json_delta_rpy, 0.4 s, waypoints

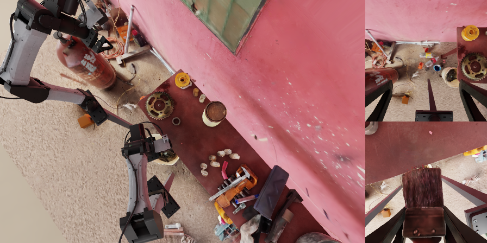R 138 -113 88, 19 -10 -98, -31 -95 4, 47. L 272 356 311, 48 1 -88, 2 -100 0, 98. Camera 225 -215 946, 12 14 -98, 77 -64 0

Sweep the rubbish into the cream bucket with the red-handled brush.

{"right": {"position": {"x": -2.1, "y": 3.5, "z": 0.2}, "rotation": {"roll": -0.1, "pitch": 0.3, "yaw": -0.2}, "grip": 0.05}, "left": {"position": {"x": 0.1, "y": 0.0, "z": 0.2}, "rotation": {"roll": 0.0, "pitch": -0.1, "yaw": 0.0}}}
